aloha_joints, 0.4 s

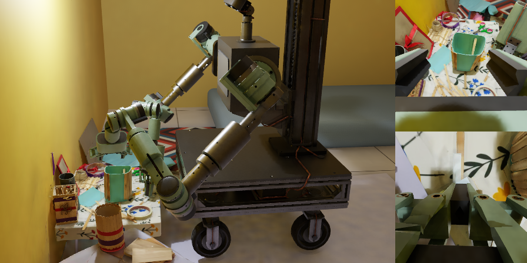R joints 139 -93 -132 -88 37 99 8, 420 -7 19, 13 23 -96, 87 -48 0, 0. L joints 44 64 -50 -105 -72 62 17, 549 101 227, 9 -75 -65, -99 -12 -1, 68. Torso joints 46. Base. Head 0 58. Camera 437 1645 876, -12 -93 -34, -99 13 0
[0.767, 1.109, -0.870, -1.834, -1.261, 1.090, 0.302, 0.90, 2.428, -1.625, -2.301, -1.529, 0.650, 1.724, 0.143, 0.00, 0.046, 0.000, 0.000, 0.000, 0.000, 1.011]

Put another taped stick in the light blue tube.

[0.767, 1.109, -0.870, -1.834, -1.261, 1.090, 0.302, 0.93, 2.416, -1.632, -2.302, -1.545, 0.625, 1.736, 0.190, 0.00, 0.046, 0.000, 0.000, 0.001, 0.000, 1.011]
